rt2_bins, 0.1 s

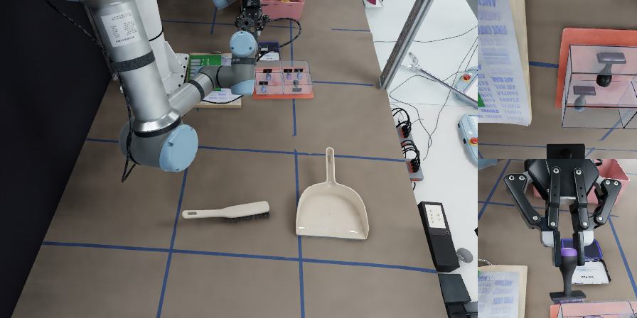R 416 -43 169, 11 74 -66, 99 -2 14, 29. L 416 41 174, 11 -76 -63, 99 14 0, 23. Camera 417 -1132 1000, -3 57 -82, 100 6 1

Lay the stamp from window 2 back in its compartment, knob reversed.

0 128 136 127 127 127 128 171 128 128 128 128 128 128 254
